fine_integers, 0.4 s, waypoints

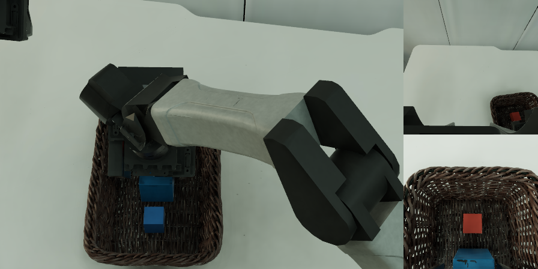R 307 119 52, 50 7 -86, 12 -99 -1, 74. L 337 298 307, 76 -2 -64, -2 -100 1, 50. Camera -220 -23 860, 60 8 -79, 13 -99 0
30703,11864,5248,-29832,-1789,-8108,7400,33668,29766,30684,28308,-224,13167,5011

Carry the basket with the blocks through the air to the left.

30809,11891,10942,-29935,-1832,-8000,7374,33655,29763,30642,28317,-218,13146,4945
